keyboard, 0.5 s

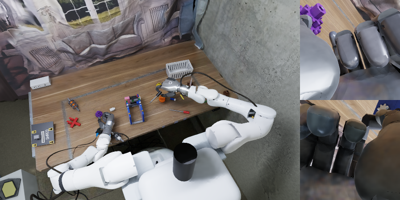R 66 1060 757, -38 90 22, 57 42 -71, 15, tips -45 -153 229, -44 -177 229, -8 -128 156, 13 -124 144, 20 -139 139. L -334 1203 667, -75 10 65, 65 -2 76, 35, tips -55 150 226, -53 192 226, -16 144 139, 0 148 130, 17 150 127. Camera 1238, 0 83 55, 100 0 0

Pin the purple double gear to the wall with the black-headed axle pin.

R> x15 L> a13 f2 w14 q1 j1 z2
